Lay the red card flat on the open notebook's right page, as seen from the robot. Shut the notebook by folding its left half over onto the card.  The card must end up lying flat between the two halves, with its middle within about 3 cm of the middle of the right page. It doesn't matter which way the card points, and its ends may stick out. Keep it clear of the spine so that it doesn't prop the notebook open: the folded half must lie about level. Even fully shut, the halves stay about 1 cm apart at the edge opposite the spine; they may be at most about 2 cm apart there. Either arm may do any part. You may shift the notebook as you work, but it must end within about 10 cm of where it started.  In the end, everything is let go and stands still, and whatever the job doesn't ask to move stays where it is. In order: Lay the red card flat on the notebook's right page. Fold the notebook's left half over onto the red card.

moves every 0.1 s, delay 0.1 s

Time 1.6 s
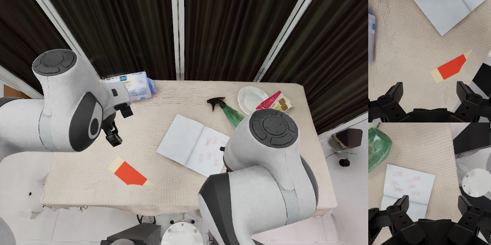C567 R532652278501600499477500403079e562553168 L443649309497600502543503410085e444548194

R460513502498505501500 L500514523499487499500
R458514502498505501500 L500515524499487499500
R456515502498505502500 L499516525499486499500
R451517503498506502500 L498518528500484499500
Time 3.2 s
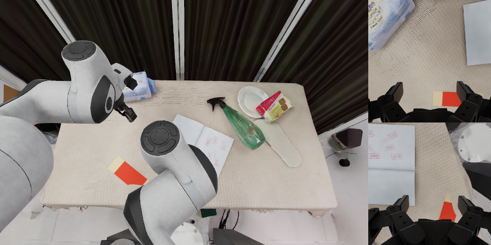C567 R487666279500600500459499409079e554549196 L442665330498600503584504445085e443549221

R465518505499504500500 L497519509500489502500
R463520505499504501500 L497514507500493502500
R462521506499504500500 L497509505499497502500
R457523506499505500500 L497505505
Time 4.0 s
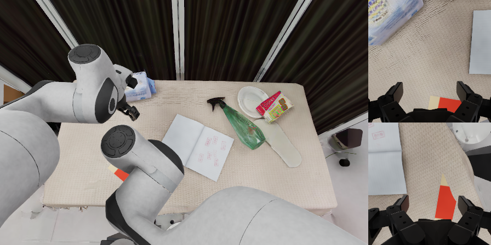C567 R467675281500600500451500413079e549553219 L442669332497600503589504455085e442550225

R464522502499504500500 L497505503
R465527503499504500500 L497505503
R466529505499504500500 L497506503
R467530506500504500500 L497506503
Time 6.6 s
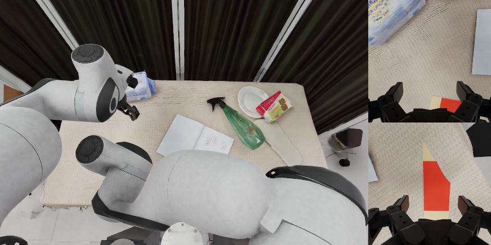C567 R444695282500600500440500420079e534568240 L442670333496600502589505455085e442551227

R498503501
R498503500
R498503500
R498504500
R498504501
R499504501
R499503501
R498503501
R496518497
R494531494
R492541492
R493537493
R495534497e479516503
R497528501e480513499
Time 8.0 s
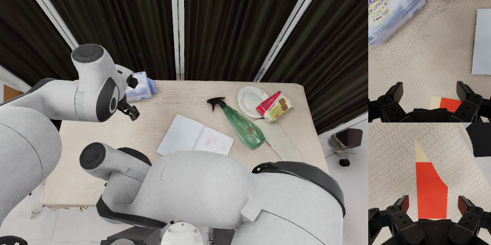C567 R443704279500600499440499420079e530572242 L442670333496600502589505455085e442551227

R498523504
R497518501
R496515500
R497513500
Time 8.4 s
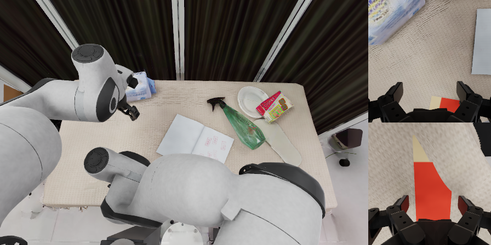C567 R443711279501600501440501420079e526575242 L442670333496600502589505455085e442551227

R497513501e488506496
R498510501e488504493
R497509500
R497508498
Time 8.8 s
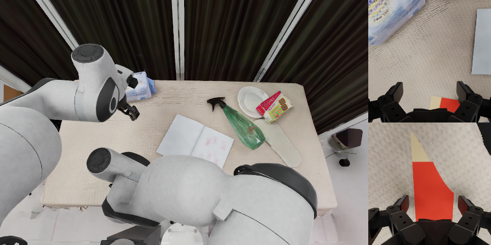C567 R443714280501600501439501421079e524576242 L442670333495600502589505455085e442551227

R497508498
R498509500
R498508501
R498507501e491503494
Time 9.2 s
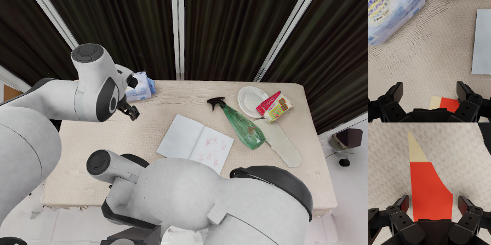C567 R443715279501600501439501420079e522576241 L442670333495600502589505455085e442550227

R498505500e491502494
R498504500
R498504500
R498504500
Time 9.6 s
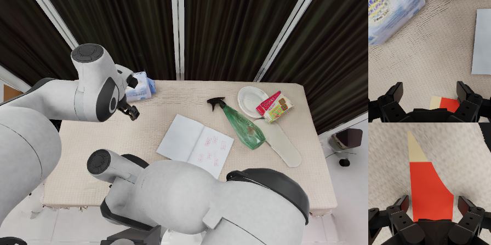C567 R443716279501600501439501420079e521577240 L442670333495600502589505455085e442550227

R498503500
R498503500
R498503500
R498503500
R498503500
R498503500
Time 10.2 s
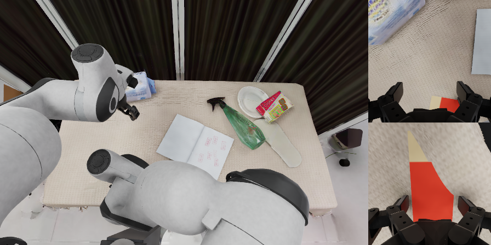C567 R443716279501600500439501420079e521577239 L442670333495600502589505455085e442550227

R498503500
R498503500
R498503500
R498503500499499501484
R498502500499499501484
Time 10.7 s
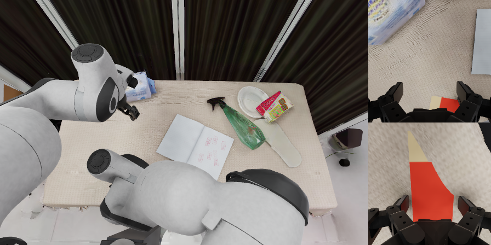C567 R443716279501600500439501420078e521577239 L442670333495600502589505455085e442550227

R498502500499499501486
R501503497e497500496
R503504496e496500496
R502499497
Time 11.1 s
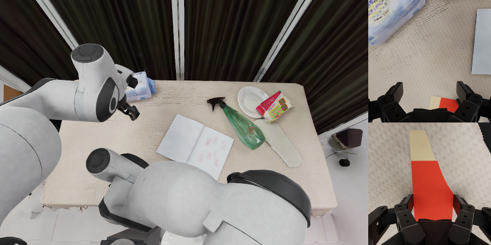C567 R442714280500600500439500420063e521576239 L442670333495600502589505455085e442550227

R503494497499499500460
R503489497500499500460
R506479498500496500460
R509470499500494499490
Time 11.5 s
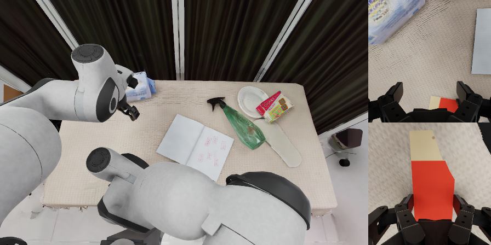C567 R442714280500600500440500420063e521575238 L442670332495600502589505455085e442550227

R520459501499486499490
R532453502499480498490
R545453504498476498490
R554456504498474498490
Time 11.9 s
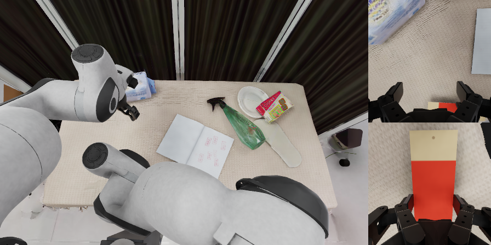C567 R443705283499600502452501412063e525571236 L442670332495600502589505455085e442550227

R559464503498474498490
R561470502498474498490
R549479497498480498490
R549483496498480498490
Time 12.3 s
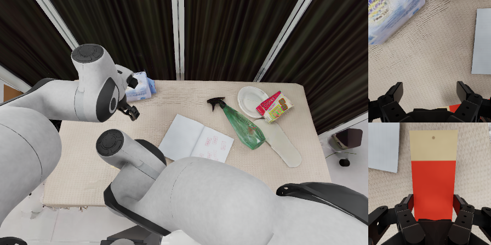C567 R456695288499600502476501403063e535564233 L442670332495600502589505455085e442550227

R549485497498479498490
R542488495498483498490
R546488498498482498490
R549488500498479499490
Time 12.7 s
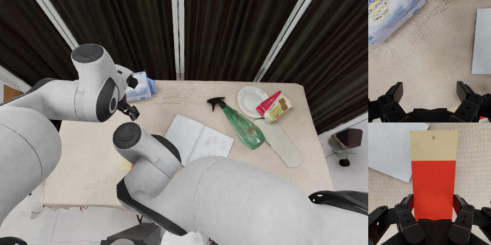C567 R467692291499600501495501400063e541560231 L442670332495600502589505455085e442550227

R542490497498482499490
R546490499499481499490
R548491500499480499490
R541492497499483499490
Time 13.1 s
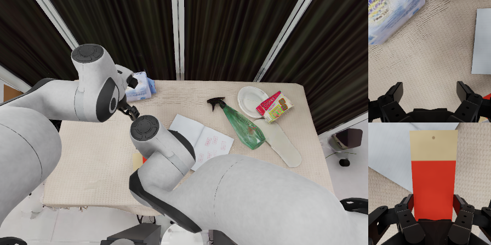C567 R477690294500600500515500401063e545557229 L442670332495600502589505455085e442550227

R544493499499482499490
R547494500500480500490
R539495498500483500490
R543496500500481500490
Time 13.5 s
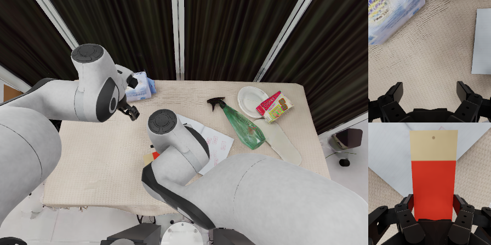C567 R488689297500600500533500406063e549555227 L442670333495600502589505455085e442550227

R546497501500479500490
R539497499500483500490
R543498501500482500490
R546499503500480500490
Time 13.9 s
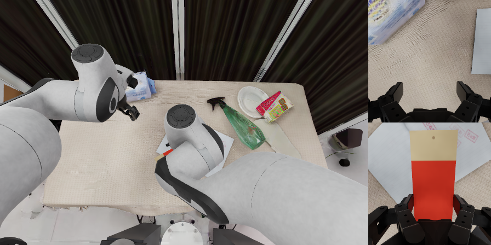C567 R498689300500600499551499414063e552554225 L442670333495600502589505455085e442550227

R539499501500483500490
R543501502500482500490
R545503503501480500490
R538502500501483500490
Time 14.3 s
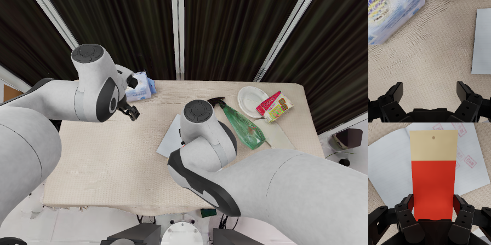C567 R509690304500600499566499425063e555554225 L442670332495600502589505455085e442550227

R538504500500483500490
R535504498500484500490
R533504498500485500490
R529504498500487500490
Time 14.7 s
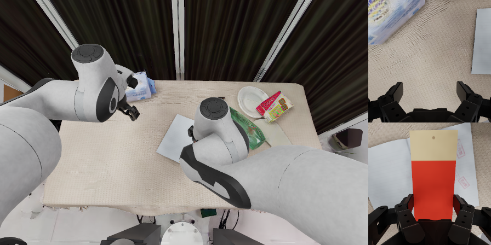C567 R518692306500600499578499438063e557554226 L442670332495600502589505455085e442550227

R524505496500488500490
R519507495500489500490
R516508494500490500490
R514509494500491500490
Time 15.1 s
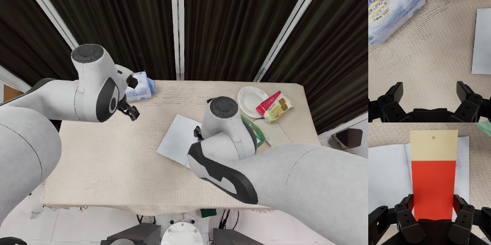C567 R524693308500600500585500447063e558554227 L442670332495600502589505455085e442550227

R514509495500492500490
R514510496500492500490
R514511497500492500490
R512510496499494500490
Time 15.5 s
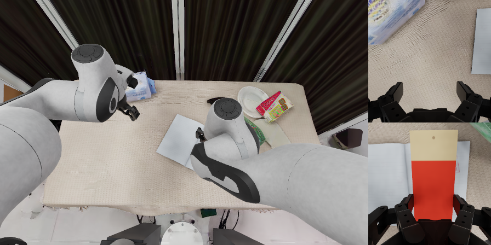C567 R526694308500600500588500453063e559554227 L442670332495600502589505455085e442550227

R510508495499496499490
R508506495
R506504495
R506504496
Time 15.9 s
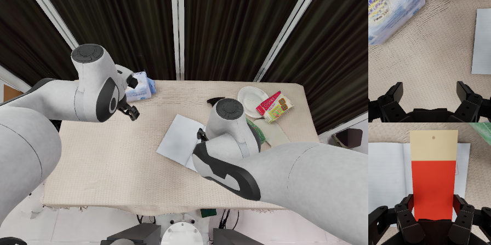C567 R527695308500600500590500456063e559554228 L442670333495600502589505455085e442550227

R506504496
R506504496
R506504496
R506504496
R506503496
R506503496
R504501497
R502500498
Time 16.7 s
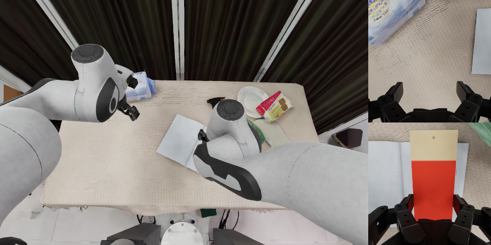C567 R529696307500600499590499457063e559554228 L442670333495600502589505455085e442550227

hold
hold
L511507499500500500460
L522514497500499500460
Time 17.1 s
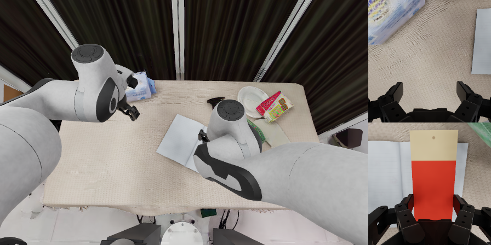C567 R529696307500600499590499457063e559554228 L442670333495600502589505455084e442550227

L533522495500499500460
L540528495500499500460
L542531496499500500473
L541535498499500500484
